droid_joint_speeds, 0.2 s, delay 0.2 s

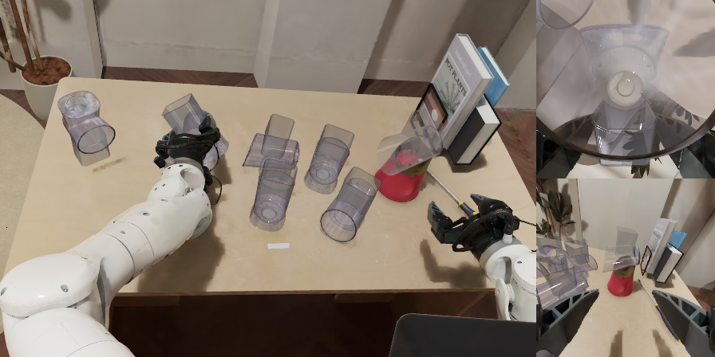R joints -97 -69 98 -114 6 37 15, 521 -264 168, 92 12 -37, 20 -96 18, 85. L joints 38 -53 -11 -62 69 30 -12, 694 269 130, 99 7 -15, -15 80 -58, 68. Camera -27 188 851, 63 -10 -77, 2 -99 14

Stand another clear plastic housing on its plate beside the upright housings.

[0.00, 0.00, 0.00, 0.00, 0.00, 0.00, 0.00, 0.00, -0.07, -0.19, 0.26, 0.30, 0.44, 0.12, 0.08, 0.68]
